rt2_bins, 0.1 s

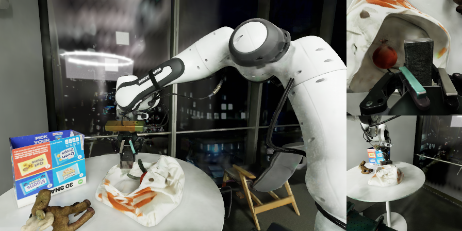R 656 152 144, 1 -1 -100, 63 78 0, 48. Camera 7 468 429, 75 -65 -13, -66 -75 2

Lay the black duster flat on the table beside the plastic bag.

0 128 128 127 128 128 129 231
